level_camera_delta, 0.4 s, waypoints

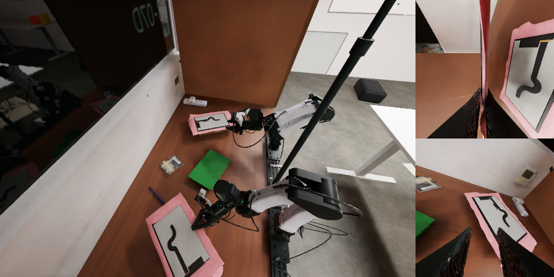R 126 668 745, -86 31 40, 27 -37 89, 41. L -49 689 183, -83 28 -49, 21 96 19, 5. Camera 835, 0 73 69, 100 0 0

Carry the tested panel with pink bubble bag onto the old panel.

R470524519564511457499 L513561486498494493495
